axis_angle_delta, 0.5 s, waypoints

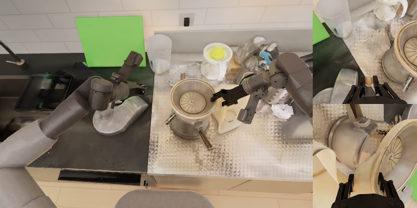R 518 -186 221, 8 58 -81, 10 80 59, 47. L 540 127 300, 63 -33 -71, -47 -88 0, 16. Camera 99 3 911, 50 9 -86, 5 -100 -7

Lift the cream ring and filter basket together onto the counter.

right position: 0.0 0.1 7.9; rotation: 0.81 -0.21 -0.55 0.3; gripper: 0.2
left gripper: 0.0
